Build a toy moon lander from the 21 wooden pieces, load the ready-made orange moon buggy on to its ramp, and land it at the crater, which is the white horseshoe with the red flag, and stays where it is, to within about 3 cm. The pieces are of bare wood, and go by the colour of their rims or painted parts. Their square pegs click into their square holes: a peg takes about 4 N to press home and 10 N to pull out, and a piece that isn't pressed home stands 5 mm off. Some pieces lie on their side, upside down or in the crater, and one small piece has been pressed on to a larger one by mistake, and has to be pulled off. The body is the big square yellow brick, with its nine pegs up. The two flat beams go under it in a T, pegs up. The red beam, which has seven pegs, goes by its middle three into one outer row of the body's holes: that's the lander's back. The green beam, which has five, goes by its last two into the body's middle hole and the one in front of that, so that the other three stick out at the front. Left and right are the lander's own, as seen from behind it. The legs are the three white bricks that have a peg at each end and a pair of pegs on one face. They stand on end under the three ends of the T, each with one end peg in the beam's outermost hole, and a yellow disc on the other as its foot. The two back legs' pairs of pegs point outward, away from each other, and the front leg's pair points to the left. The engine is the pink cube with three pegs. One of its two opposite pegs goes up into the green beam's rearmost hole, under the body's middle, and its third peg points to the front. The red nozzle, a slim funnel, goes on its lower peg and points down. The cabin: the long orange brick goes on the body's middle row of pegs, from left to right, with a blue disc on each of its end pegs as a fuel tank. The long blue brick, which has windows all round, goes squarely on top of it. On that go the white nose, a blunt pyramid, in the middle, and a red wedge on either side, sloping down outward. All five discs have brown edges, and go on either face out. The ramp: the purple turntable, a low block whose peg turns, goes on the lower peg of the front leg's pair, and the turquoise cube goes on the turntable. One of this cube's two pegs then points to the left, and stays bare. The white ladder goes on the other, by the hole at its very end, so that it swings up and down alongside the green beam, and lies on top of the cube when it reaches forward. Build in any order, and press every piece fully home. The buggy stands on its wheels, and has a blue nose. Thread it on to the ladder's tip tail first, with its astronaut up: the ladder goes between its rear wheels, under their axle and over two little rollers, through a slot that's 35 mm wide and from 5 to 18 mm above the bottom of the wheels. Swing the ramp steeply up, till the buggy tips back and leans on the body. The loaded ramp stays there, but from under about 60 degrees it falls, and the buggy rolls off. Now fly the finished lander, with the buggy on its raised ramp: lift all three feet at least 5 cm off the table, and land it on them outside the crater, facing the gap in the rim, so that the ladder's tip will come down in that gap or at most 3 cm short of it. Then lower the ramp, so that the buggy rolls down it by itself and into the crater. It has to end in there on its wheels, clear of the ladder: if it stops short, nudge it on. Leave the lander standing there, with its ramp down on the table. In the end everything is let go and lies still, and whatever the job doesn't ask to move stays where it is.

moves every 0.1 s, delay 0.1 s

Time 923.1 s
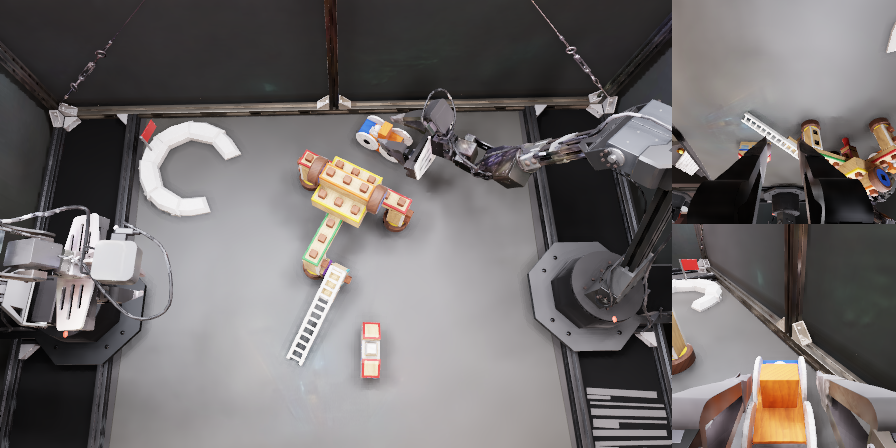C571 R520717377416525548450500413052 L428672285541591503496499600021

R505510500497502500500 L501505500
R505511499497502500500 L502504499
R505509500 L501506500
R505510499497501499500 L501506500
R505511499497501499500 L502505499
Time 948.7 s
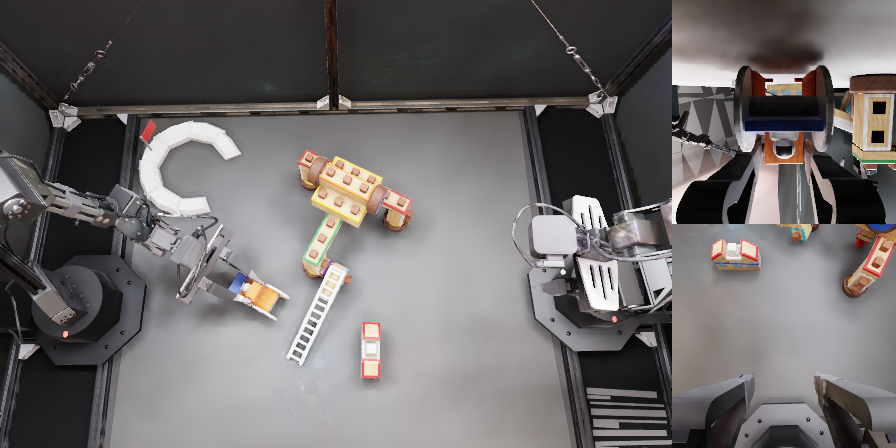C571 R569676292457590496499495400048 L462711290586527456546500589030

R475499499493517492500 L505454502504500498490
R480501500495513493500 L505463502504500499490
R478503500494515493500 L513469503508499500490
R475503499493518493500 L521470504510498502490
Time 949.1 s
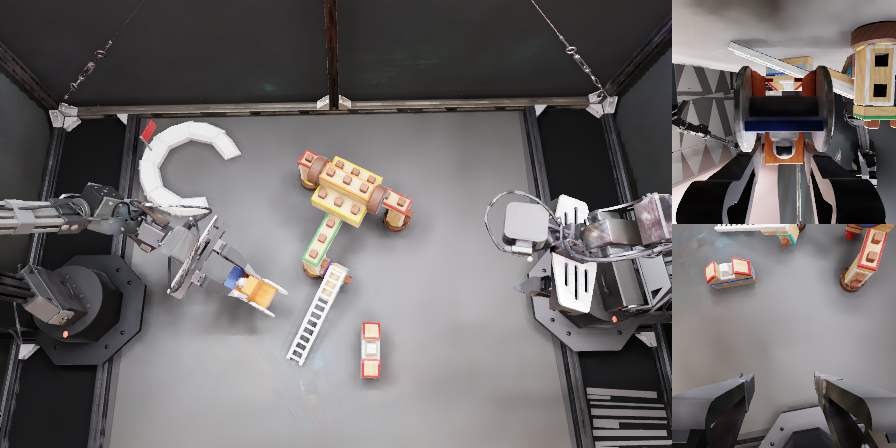C571 R562674291460592497482489402048 L463699290586528457545499589030

R472504500493519492500 L532471503513496502490
R472505500494518492500 L539474503514495502490
R478506501496514493500 L534479503511495501490
R480507502496514494500 L535480500510494500490
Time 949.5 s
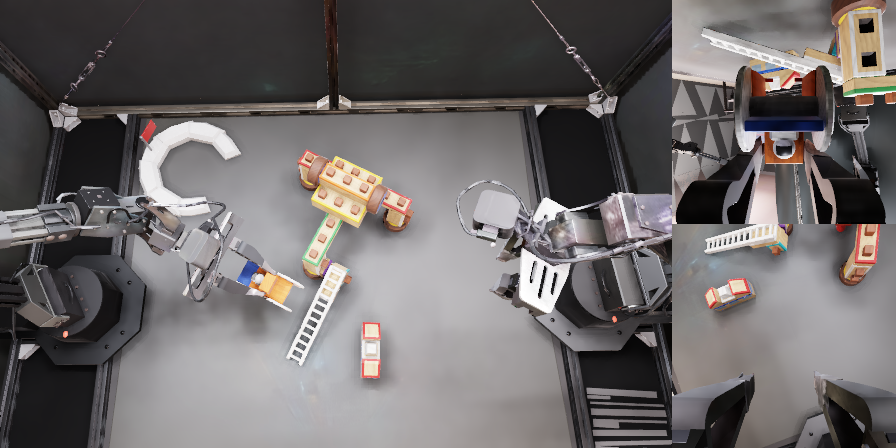C571 R555673289464593497463483409048 L472693289585539463543492590030

R478507501496515494500 L539480498511492500490
R478507501496514494500 L540479495510492499490
R478508502496514494500 L537475490509492498490
R478510502496514494500 L535471487507492497490
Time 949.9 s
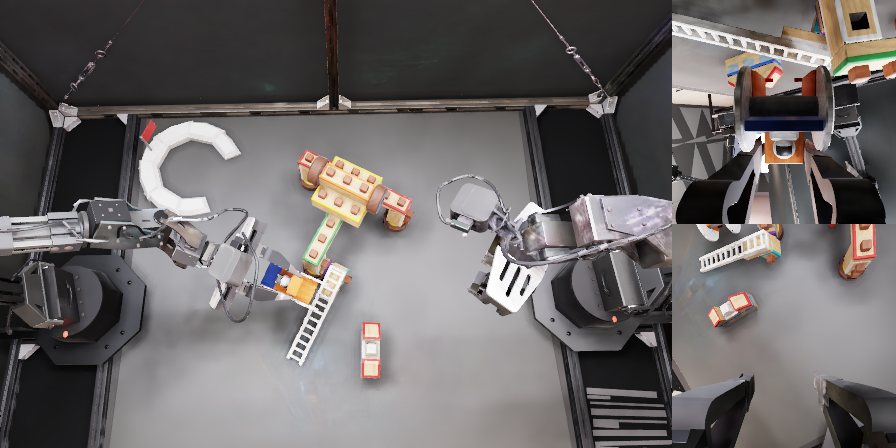C571 R548673288467594498448481417048 L483689287585545475536483592030

R478510503496515494500 L535467485507491496490
R477510503496515494500 L532465482506491495490
R476510503496515495500 L529462479504491495490
R478511503497515495500 L526463478503491495490
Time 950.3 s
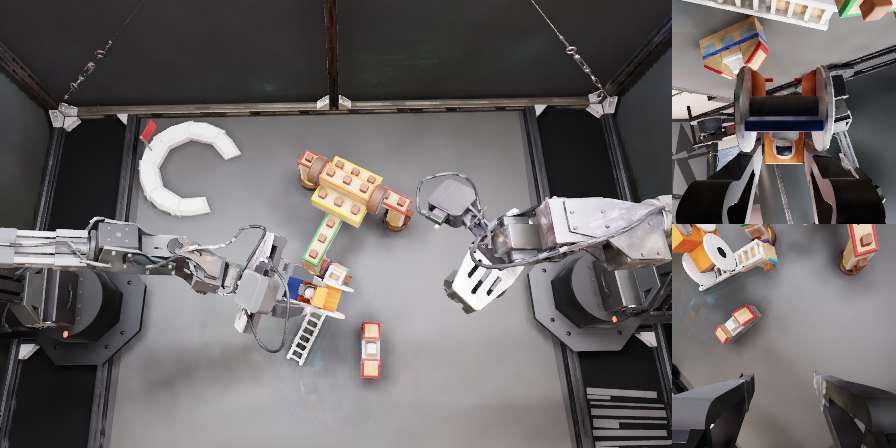C571 R542674287471596499435479427048 L494682281587547486528475593030

R474512503496517494500 L523462475502490495490
R472515503496518493500 L520461473501488495490
R478513504497514495500 L513470480499491496490
R478516504497515494500 L510478483497489498490
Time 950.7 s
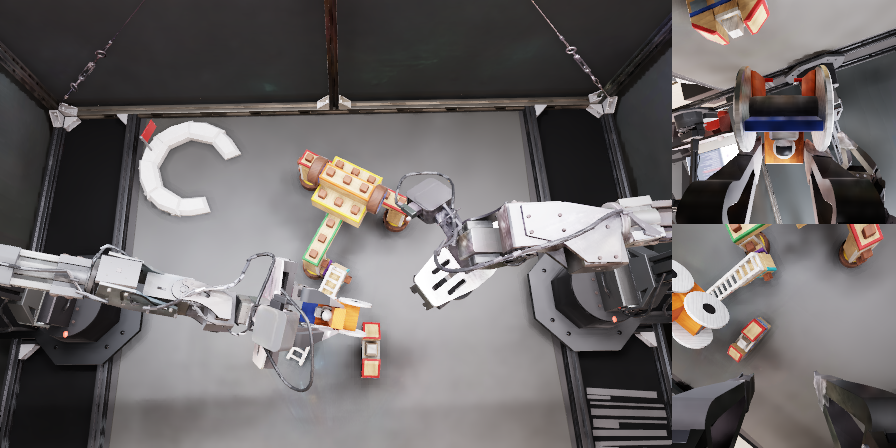C571 R534676286474597500423479439048 L500675273589545496518473595030

R473518504497518494500 L509484486496486499490
R469521505497521493500 L508492486495482500490
R469522506497522493500 L507497486494482501490
R469523506497521493500 L504503492494480502490
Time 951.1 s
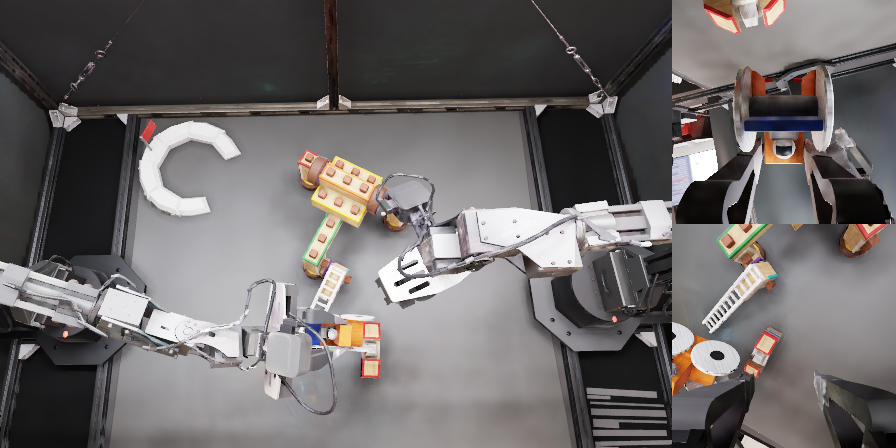C571 R525680284479598501411481459048 L502676267587548510501479598030

R469524507497522494500 L502505494494479501490
R470526506497522494500 L499506492495479500490
R471528506497522494500 L497506491496479500490
R472530506498521494500 L493504490497479499490
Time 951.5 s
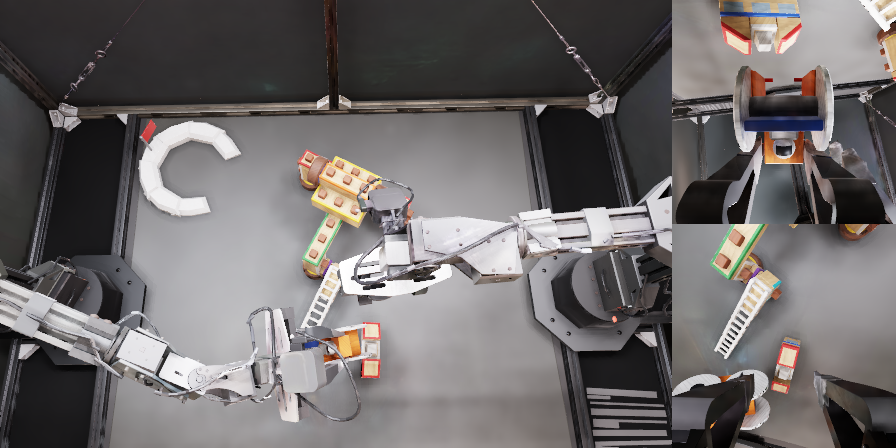C571 R514686284484599502403484484048 L502683264579554527477485596030

R472531508498522493500 L491504491497478498490
R473532508498522493500 L488502491498478496490
R475533507498521494500 L486502489499478495490
R477535506499521494500 L483500488501478493490
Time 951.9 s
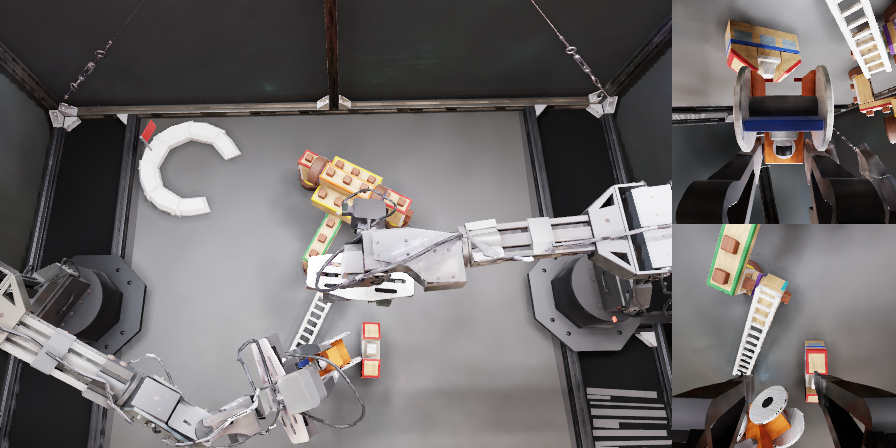C571 R504694283490599503401489509048 L497690260569556546453487587030

R477536508499522494500 L480499488502478493490
R478537508500521494500 L477496487503479491490
R479537509500521494500 L476494487503480490490
R486541509500517494500 L475492487504481489490
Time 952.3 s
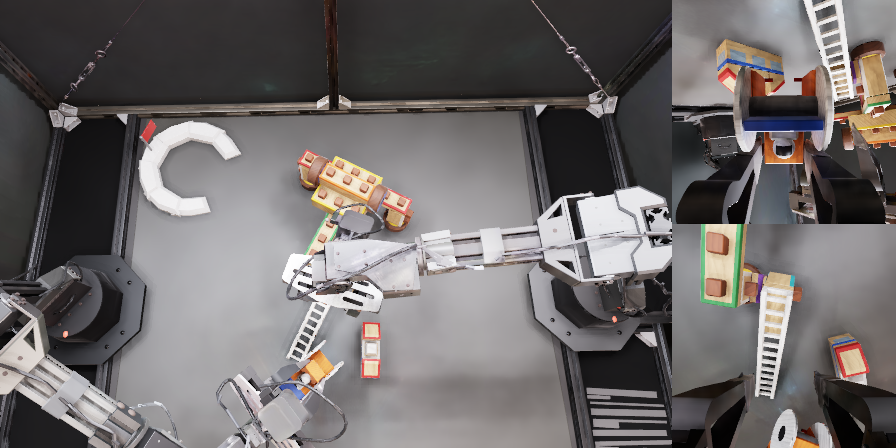C571 R495705283495600504406494533048 L489694255558550564431488572030

R494546509500513494500 L474490487504482488490
R498536509500509496500 L482489490503488490490
R501522509500505497500 L480490490504488489490
R504513509500504497500 L477491488504487488490
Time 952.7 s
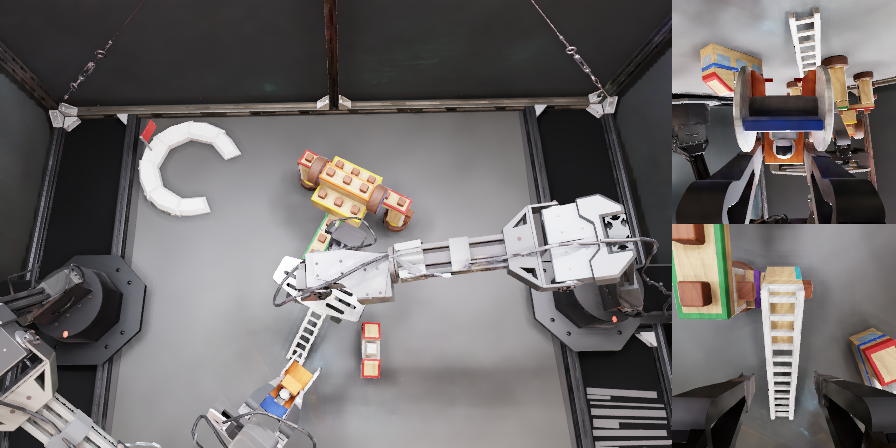C571 R492715283499600504411497545048 L481695251551542576420491559030

R505510508500503497500 L474496488505487487490
R506510506500502497500 L476500486505490488490
R505510508500502497500 L485497491503493491490
R505509507500502497500 L495500500502496495490
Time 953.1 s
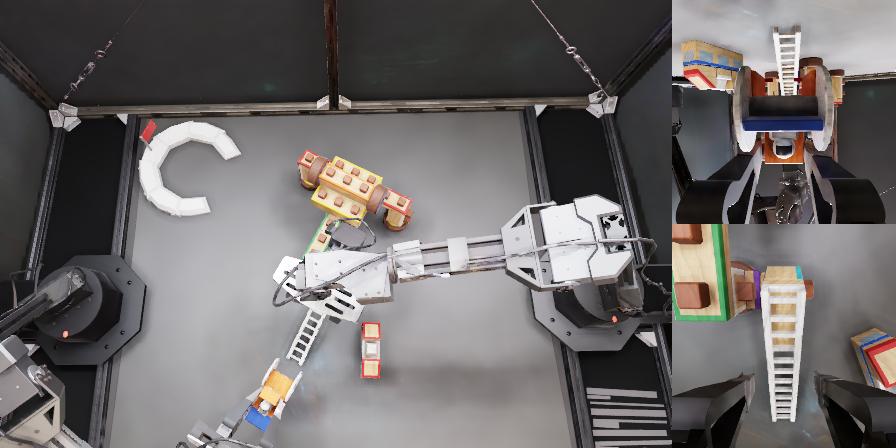C571 R491716283499600504411497545048 L472698246543529585411498546030

R505509508500502497500 L502502505500498497490
R505509507500502497500 L504502507500499497490
R504510508500502497500 L505502510500498498490
R505508508500503497500 L504499510
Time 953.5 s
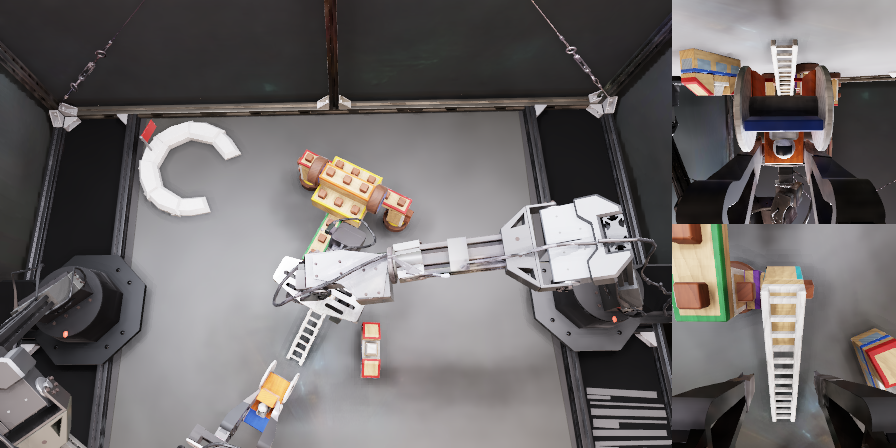C571 R491716283499600504411497545048 L471702246543528586411499545030

R505508508500502497500 L505498509
R505508508500502497500 L504498509500498497490
R505508508500502497500 L504498509
R505508508500502497500 L504497509
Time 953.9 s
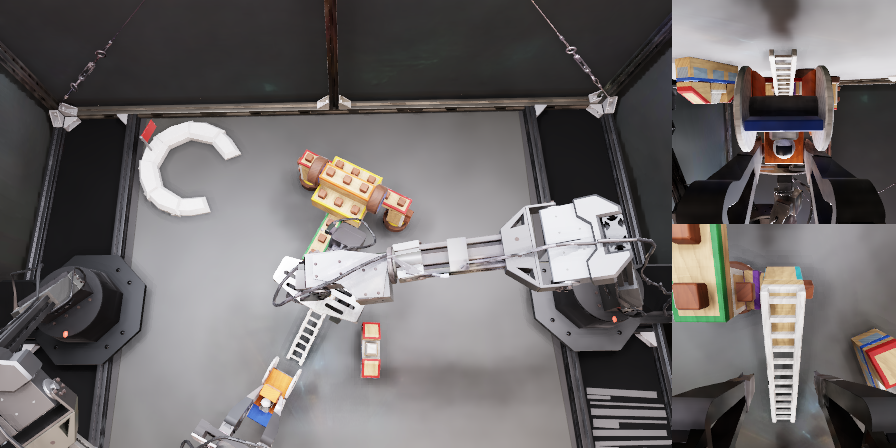C571 R492716283499600504411497546048 L472705248542527586410499544030

R504509508500502497500 L504496508
R505508506500502497500 L503493506
R505508508500502497500 L503490504
R504507507500502498500 L503490505
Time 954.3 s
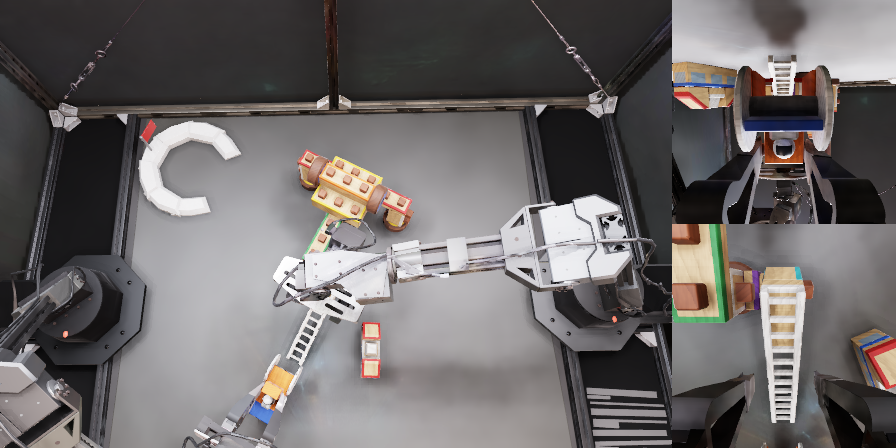C571 R492716283499600504411497546048 L472707249542527587410499544030

R504508506500502498500 L503490504
R505508507500502497500 L503491505
R506508508500502497500 L502491504
R504507507500502498500 L503490504
R505508508500502497500 L502490504
R505507507500502497500 L503490505
R505508508500502497500 L503489505
R504508507500502498500 L502490504
R504508507500502497500 L502490505
R504506507500502498500 L502490505
R504507507500502498500 L503489505
R504508507500502497500 L503490505
R505507508500502497500 L502489505
R504507507500502498500 L502490504
R504507508500502498500 L503489505
R504508506500502497500 L503490504
R505507508500502497500 L503489504
R504506508500502498500 L503489505
R503506507 L502489505
R504507508500502498500 L503490505
R504511508500502498500 L503490505
R505515508500502498500 L503489505
R505517509500502498500 L503489504
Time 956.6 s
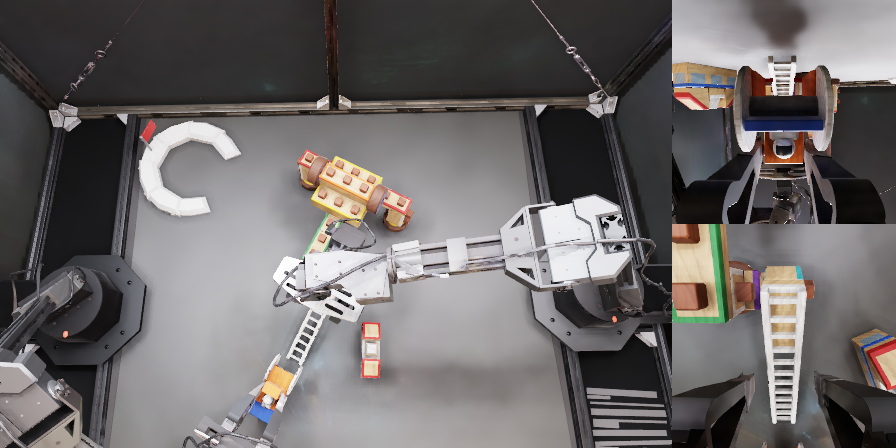C571 R491717283499600504411497546048 L472707249542527587410499544030

R505517510500502497500 L503489505
R506517509500502496500 L503490505
R505517509500502497500 L503490504
R506517510500502497500 L503489504
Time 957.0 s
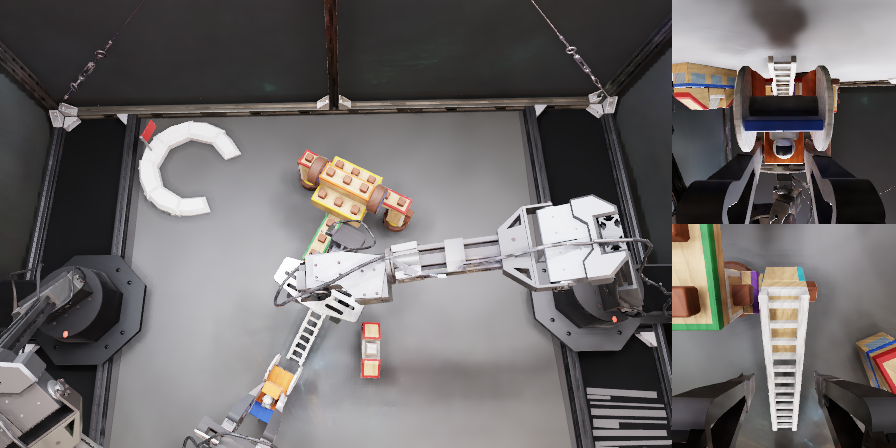C571 R491719283499600504411497546048 L472707249542527587410499544030

R506517509501501497500 L503490505
R506514507500502497500 L503489505
R506512507500502497500 L502489504
R507510507500501497500 L503489505
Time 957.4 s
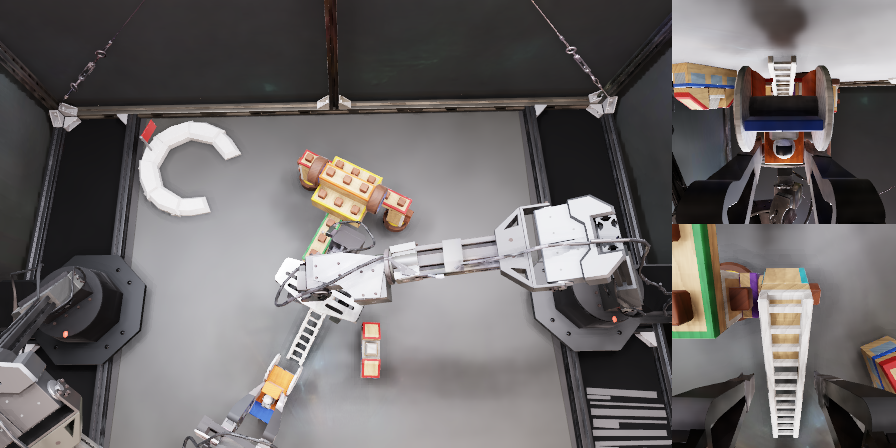C571 R491722284499600505411497546048 L472707249542527587410499544030

R506510507500501497500 L503488504
R507510507500502497500 L503489505
R506510507500502497500 L503489504
R506510507500501497500 L503489504
R505508508500502497500 L502489504
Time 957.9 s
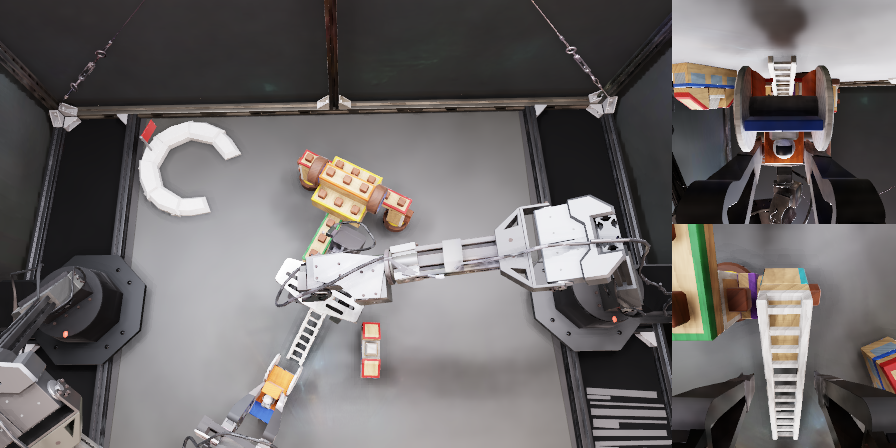C571 R492722284499600505411497546048 L472707249542527587410499544030

R505508507500502497500 L503489504
R506509506500501497500 L503490504
R506509507500501497500 L503490505
R506509507500502497500 L503490504
R505507508500502498500 L503489504
R505507507500501497500 L503490504
R506507506500501497500 L503490504
R505507507 L503490504
R505507508 L502489504
R505508507500502497500 L502489504
R505508508 L503489504
R505507507 L502489504
R504507508 L502490504
R505508507500501497500 L503490505
R504507507 L503489504
R505507507 L502489504
R505508508500502498500 L502489504
R504508507 L502490504
R505507507500501498460 L503490505
R506507507500502497460 L503489503
R506507508500502497465 L503489503
R506507507500501497470 L502489504
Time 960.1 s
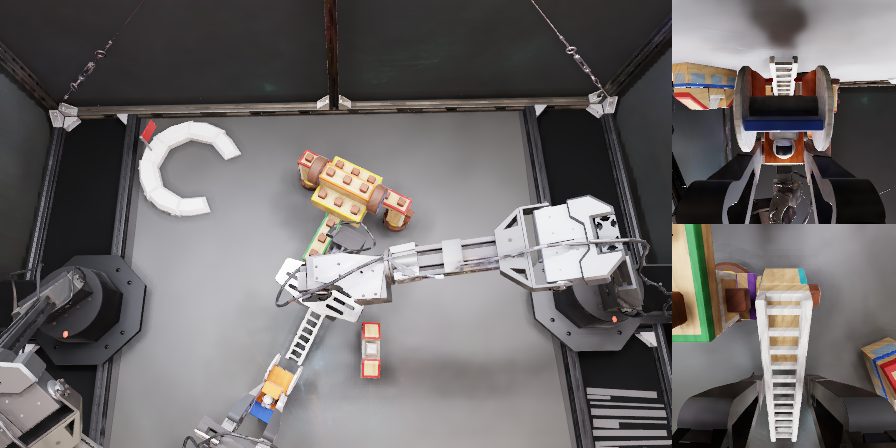C571 R492722284499600505411497546031 L472707249542527587410499544030

R505507507500501497470 L502489505
R504506507500501498470 L503490505
R505507506 L502490504
R506508508500502497490 L503489505
R506507507500502497490 L503490505
R506507507500501497490 L502489504
R506507507500501497490 L502490504
R505507508500502497490 L502489504
R505507507500502497490 L502489504
R505508507500501497490 L502489504
R506507507500501497490 L503489505
R505508507500502497490 L503489504
R505506507 L502490503
R505507508 L502490504
R504506507 L503490504
R505507507 L502490503
R505507507 L502490503
R504500507495502501490 L501491503
R504494506490502505490 L502491504
R504491508486502507490 L502491503
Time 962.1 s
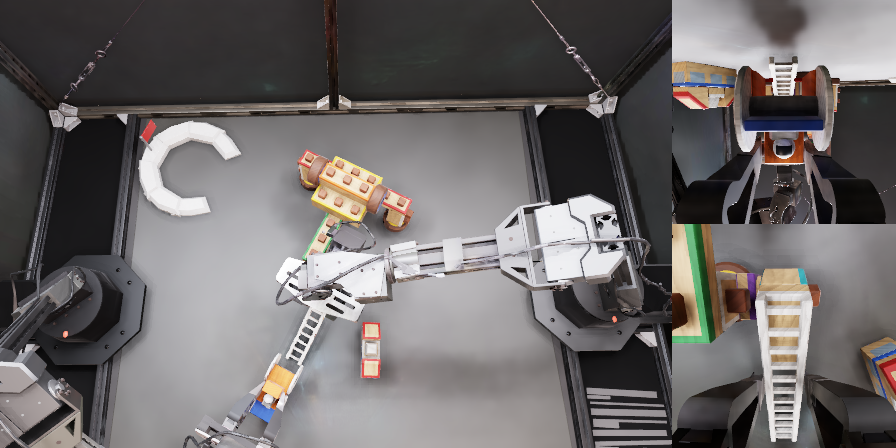C571 R492722284498600502411497546031 L472707249542527587410499544030

R504492508486502508490 L502491503
R504495506491502504490 L502490503
R504499506495503501490 L501491503
R503501505 L501491502
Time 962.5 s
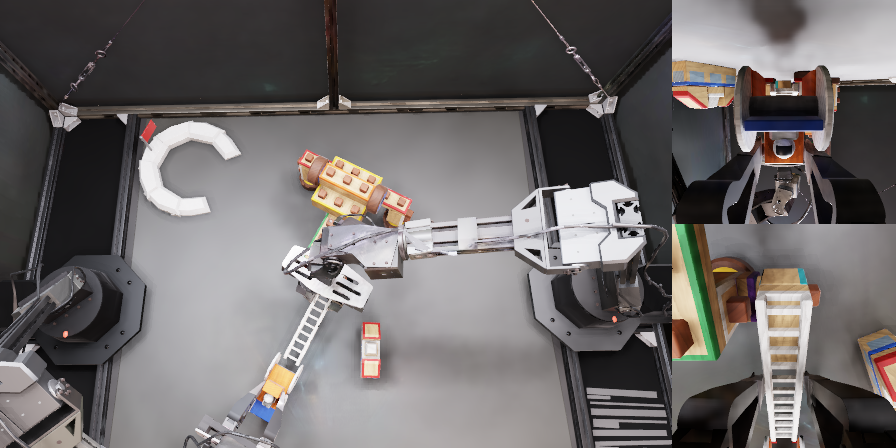C571 R492719284491599488412497547031 L472706249542526587410499543030

R503500506 L501491502
R504500506 L501492502
R504501506 L501492502
R504501506 L501492502
R504500507 L501493502
R504501506 L501492501
R504501506 L501492502
R503501506 L501492502
R504502506 L501491501
R504501506 L502491502
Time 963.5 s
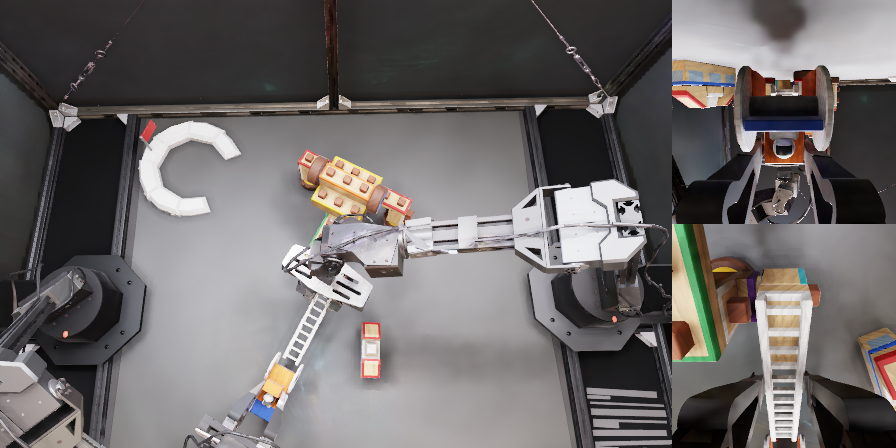C571 R491719284490599488412497547031 L472706249542526587410500543030

R505502506 L501494501
R504501506 L501496501
R503500507 L501497501
R504501506 L500497500
R504501506 L500497501
R504501506 L500497500
R504501506 L500497501
R504502505 L501498501
R504501505
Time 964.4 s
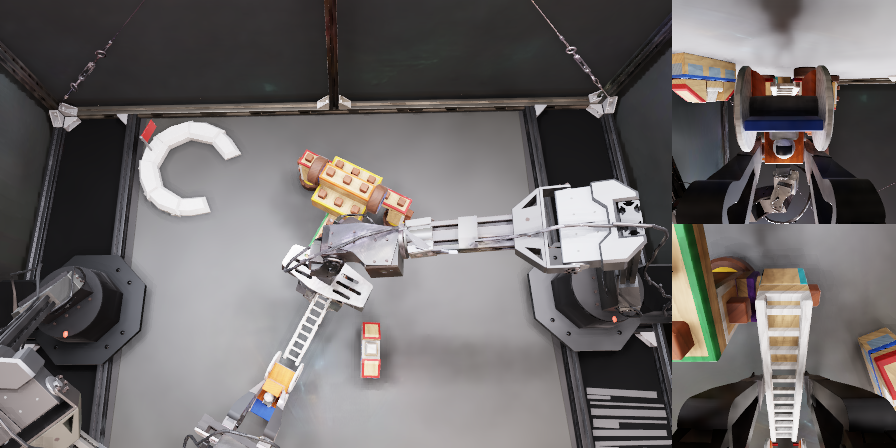C571 R492719284490599488412497547031 L473705250542526587410501543030

R504501505
R503500505
R504502506
R503501506
R503501506
R503500506
R504502506
R504502506
R503501506 L501502503500501501490
R503501505 L501504504
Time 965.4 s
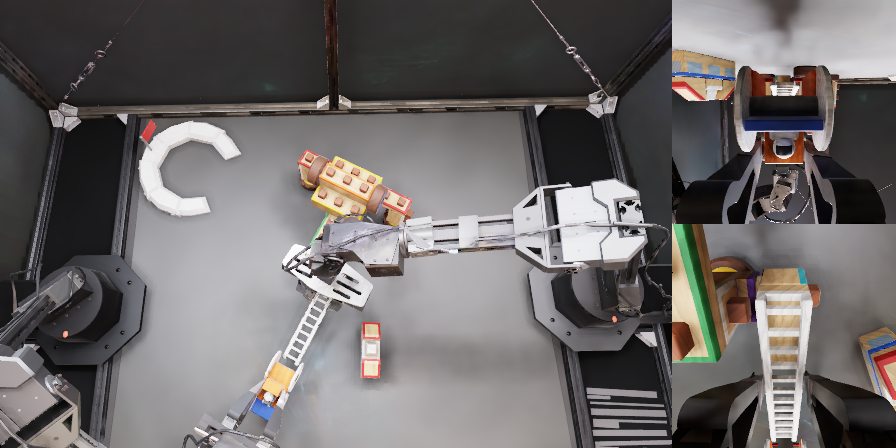C571 R491719284490599487412497547031 L472704250542526587410501543030

R503501505 L502503505500501501490
R503502505 L502505504
R503502506 L501505504500501502490
R503501506 L501504502
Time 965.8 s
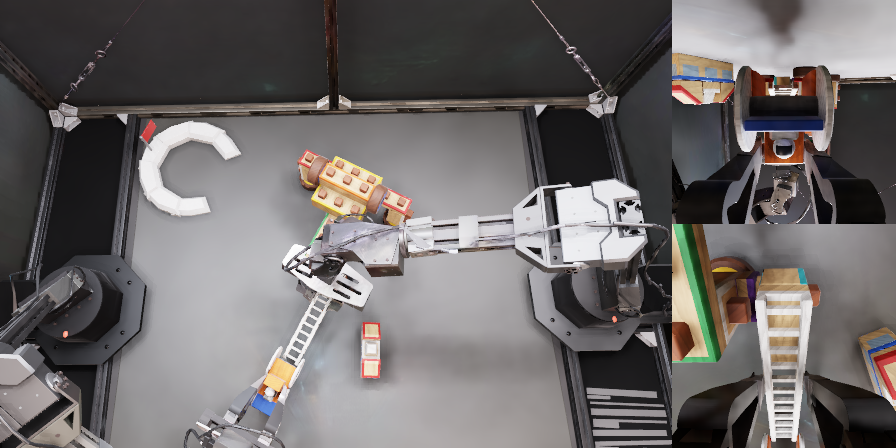C571 R491719284490599487412497547031 L473705252542526587410500544030

R504501506 L501503501
R503501505
R504502505
R504501506
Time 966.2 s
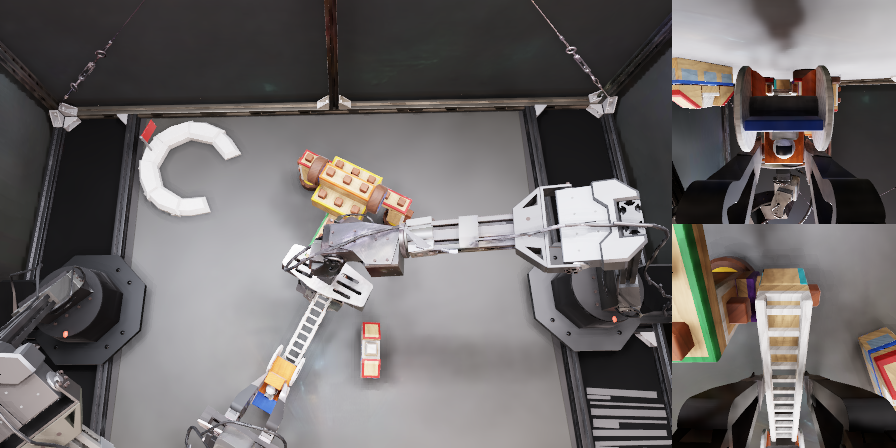C571 R492719284490599487412497547031 L473706252542527587410499544030

R503500506
R503501506
R503501506
R503501505
R504502506
R503502506
R503500506
R504502505
R503501506
R503501506 L501500501
R503501505 L502499502500501499490
R503501506 L504497504
R504502505 L503497506
R503501505 L504497507
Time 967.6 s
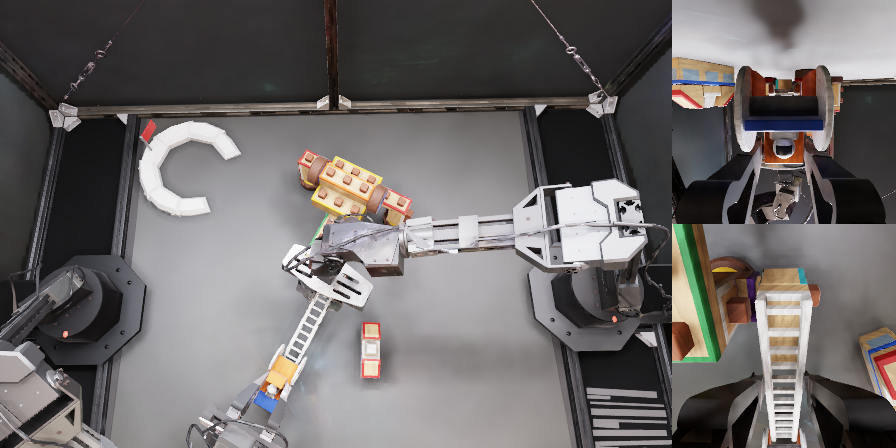C571 R492719284490599487412497547031 L474706253543527586411499545030

R503501505 L504498508
R503501506 L504497507
R503501505 L504498508
R504502505 L503498505
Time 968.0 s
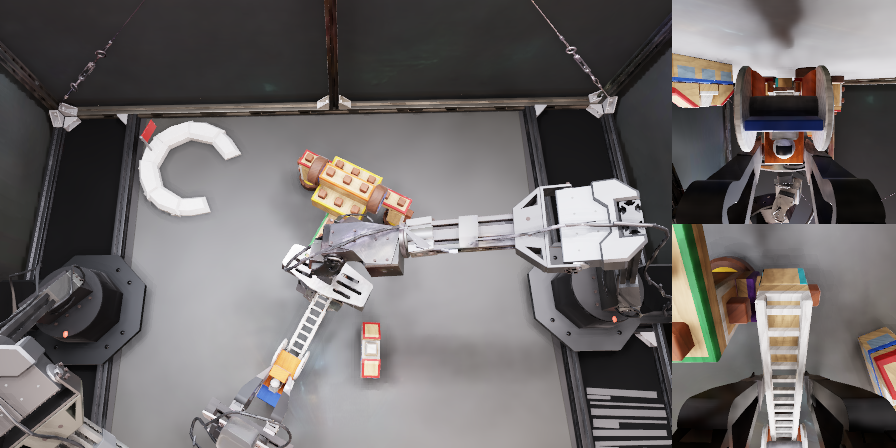C571 R492719284490599487412497547031 L475705256543527586411499545030

R502500505 L502499502
R502501504
R503502505
R502501506
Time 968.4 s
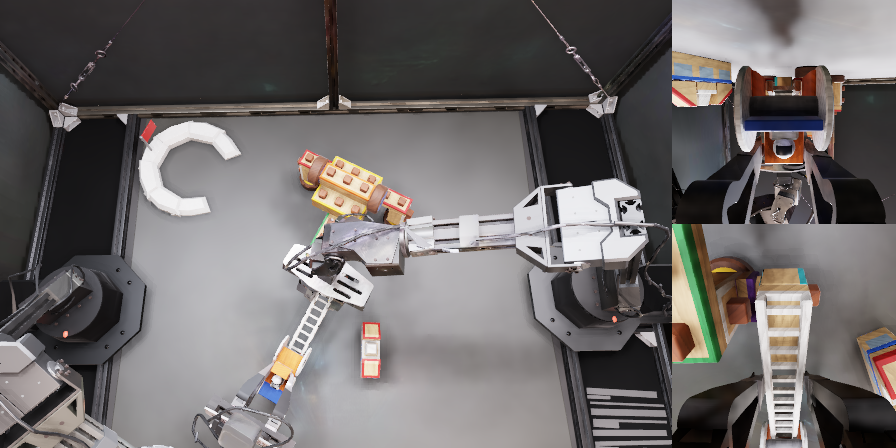C571 R492719284490599487412498548031 L476705256543527586411500545030

R502501506
R501501504
R501501505
R502501505
R503502505
R502502505
R502501505
R501500505
R502503505
R502501505
R502501505
R501501505
R502501505
R502501505
R502501505
R502501505
R502501505 L501500502
R502501506 L502501505501500501490
R502502506 L503500504
R502502506 L504500505
R501501505 L503501507
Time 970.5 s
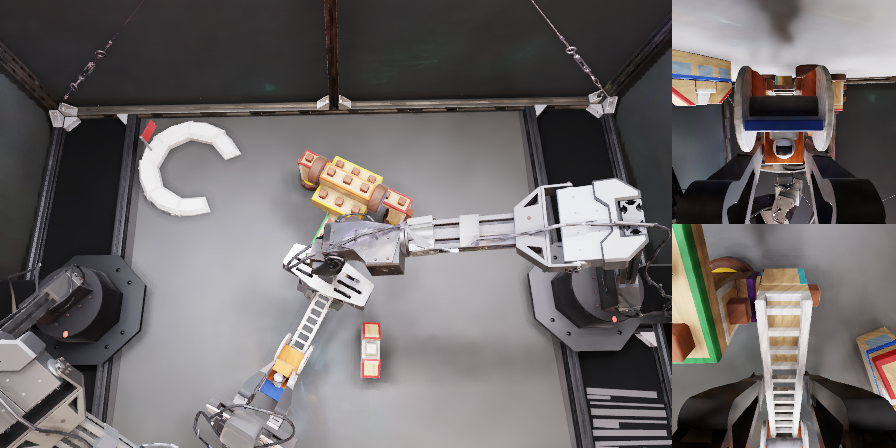C571 R492719284490599487412498548031 L476705257543526586411500545030

R502501504 L502501505
R502502505 L501501503
R502502504
R502502505
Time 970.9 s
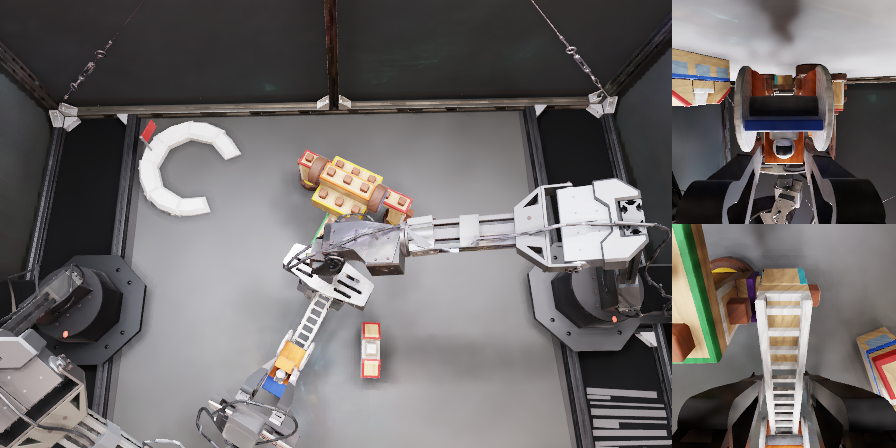C571 R492719284490599487412498548031 L477705259543526586411499545030

R502502504
R501502505
R502502504
R500500504
R500500504
R501502504
R500502504
R500501503
R500501502
R500501503
R501502503
R501502504
R500502502
R499501503
R500502503
R500502503501500500518
R501502502501500500518
R500501502500500500515
R499499498
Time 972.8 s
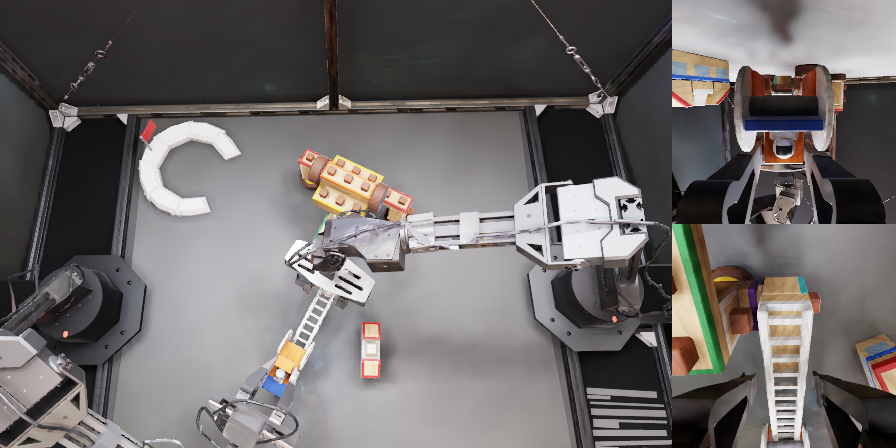C571 R493719286491599487413498549046 L477705259543527586411499545030

R498500494
R497499492
R497498494
R497498492
R497499493
R497498492
R496498492
R497487497500499502500
R496476501500500503500
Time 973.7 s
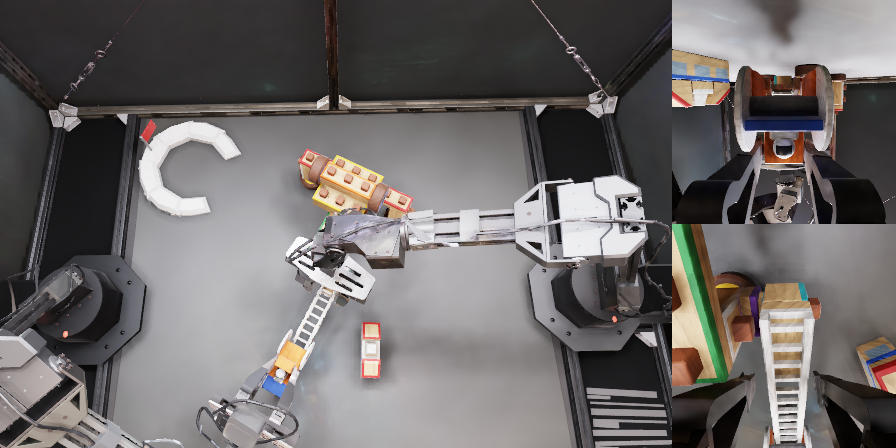C571 R493719287492599487413499549047 L477705259543527586411499545030

R499465501501497504500
R503459501501494504500
R510462495502488504500
R517467491503485504500
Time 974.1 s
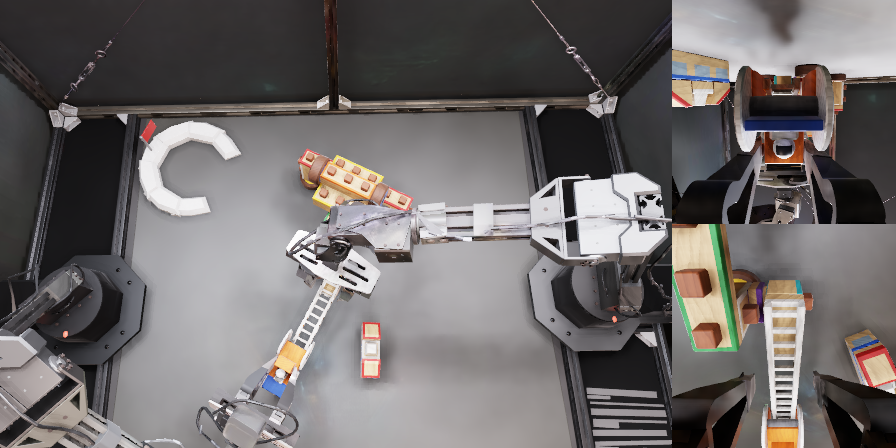C571 R494710288490599487411497545047 L477705259543527586411499545030

R520469490503483505500
R522474489504481505500
R522475488504479505500
R523478487504478505500
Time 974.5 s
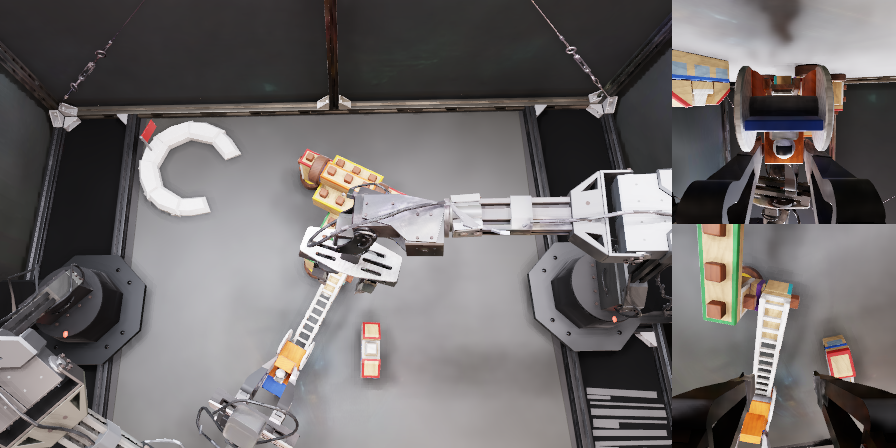C571 R501699288486598489404490527047 L477705259543527586411499545030

R525480488505479505500
R525480488505479505500
R525482488505479505500
R525483490505479505500
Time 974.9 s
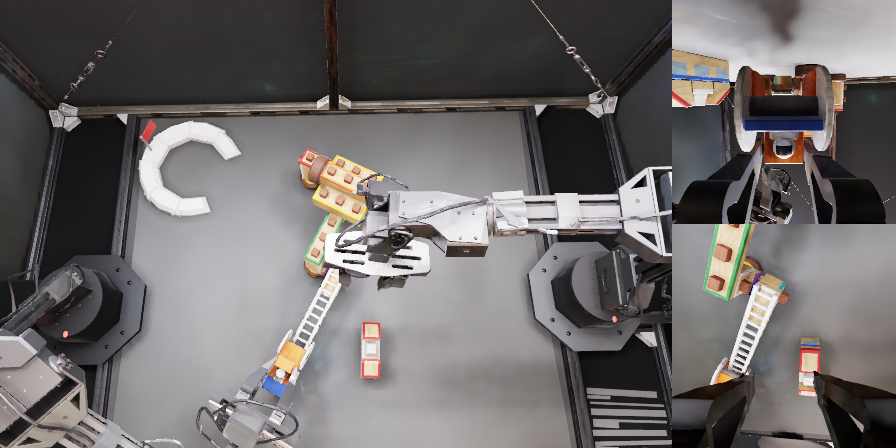C571 R510691287482598491402482502047 L477705259543527586411499545030

R526485491505479505500
R526486490505479504500
R527488492506479504500
R527490491506479504500
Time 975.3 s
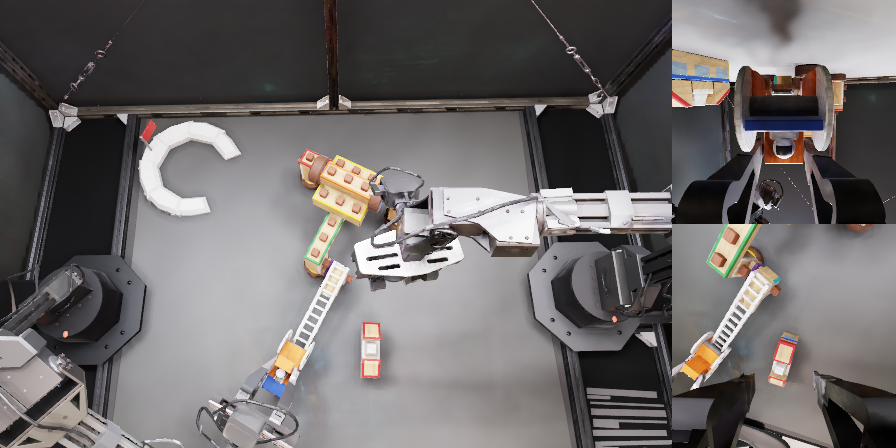C571 R520684287478597492405477478047 L477705259543527586411499545030

R527491492506479504500
R527493493506479504500
R526493493506479504500
R527495494506480503500
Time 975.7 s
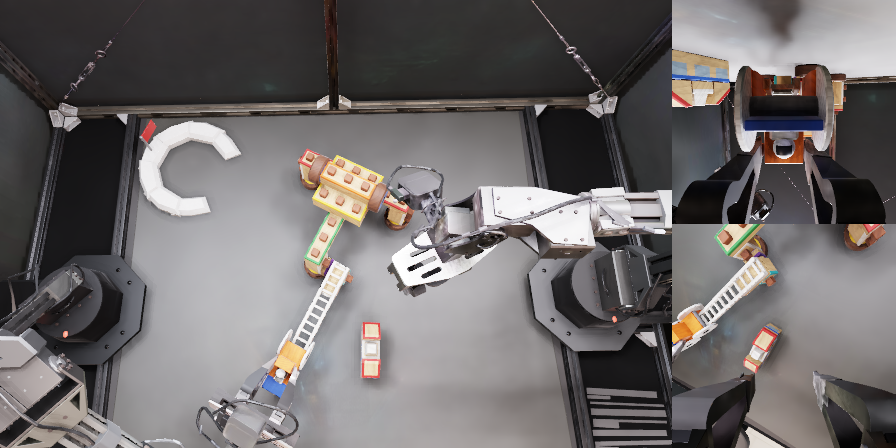C571 R530679287474596493415473454047 L477705259543527586411499545030

R526497494506480503500
R526499495507479503500
R526500496507479503500
R526501496507479502500
